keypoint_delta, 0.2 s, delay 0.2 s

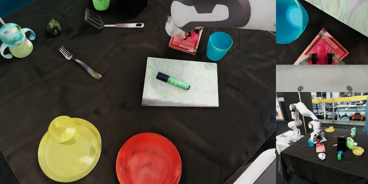R 184 627 550, 3 100 0, -94 3 -35, 23. Camera 696, -1 89 45, 100 1 0

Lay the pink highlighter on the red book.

R502527516471502492514500507
